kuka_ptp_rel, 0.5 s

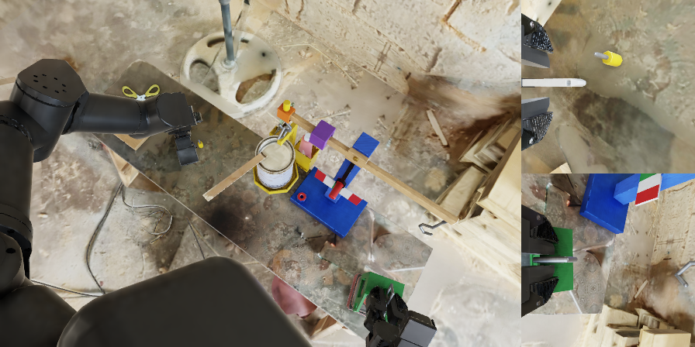R joints 4 -62 51 -118 -57 4 -36, 336 -208 142, 71 19 -68, 25 -97 -2, 12. L joints 122 126 73 -65 -36 9 -36, 443 522 56, 28 35 -89, -78 62 0, 35. Camera 148 18 995, 29 21 -93, 58 -81 0

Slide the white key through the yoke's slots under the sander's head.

R: GRIP(0.0)
L: PTP_REL {A1 2.09, A2 5.89, A3 0.01, A4 11.74, A5 1.78, A6 -4.02, A7 4.27}
L: GRIP(34.8)
